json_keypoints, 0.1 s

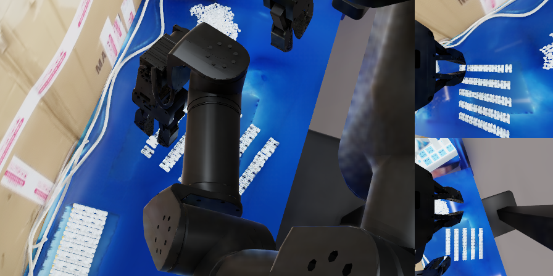R 127 -213 151, -17 5 -98, 32 95 0, 25. L 318 2 30, 9 24 -97, -95 32 -1, 19. Camera 131 246 987, 9 -27 -96, -95 -32 0
{"right": {"points": [147.0, -219.1, 268.9, 119.6, -233.8, 150.9, 134.0, -191.2, 150.8]}, "left": {"points": [307.5, -26.9, 145.7, 299.5, 8.6, 29.7, 336.7, -4.0, 29.9]}}

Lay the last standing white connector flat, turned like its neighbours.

{"right": {"points": [147.0, -219.2, 268.8, 119.5, -234.1, 150.8, 134.0, -191.3, 150.7]}, "left": {"points": [308.2, -23.7, 139.5, 301.4, 11.2, 23.6, 335.1, -0.1, 23.6]}}
